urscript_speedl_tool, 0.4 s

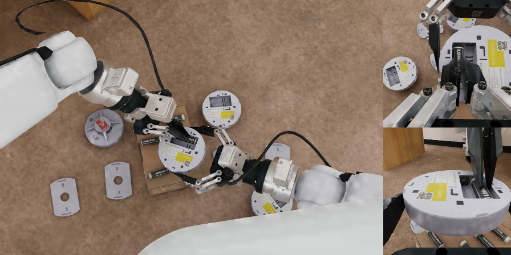R -26 981 260, -92 18 35, 36 -1 93, 97. L -14 962 284, 64 73 -24, -36 1 -93, 7. Camera 1192, 0 95 30, 100 0 0

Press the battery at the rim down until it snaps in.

speedl(in_tool([0.004, 0.000, 0.002, 0.00, 0.00, 0.00]), a=5) # right
rq_move(109) # right
speedl(in_tool([0.044, -0.027, -0.102, 0.08, -0.05, -0.07]), a=5) # left
rq_move(174) # left
